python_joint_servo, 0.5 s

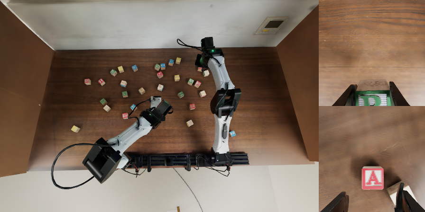R joints 4 144 135 -60 8 21, 578 -230 84, 38 -11 -92, -26 -96 1, 47. L joints -43 85 50 -33 -18 -39, 269 66 82, 46 -2 -89, 2 -100 3, 30. Camera 38 53 933, 30 0 -95, -1 -100 0
right.servo_j([0.077, 2.505, 2.355, -1.045, 0.140, 0.363])
right.gripper.move(0.047)
left.servo_j([-0.750, 1.483, 0.867, -0.571, -0.308, -0.672])
left.gripper.move(0.030)

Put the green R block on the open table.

left.servo_j([-0.744, 1.558, 0.773, -0.464, -0.299, -0.655])
left.gripper.move(0.000)
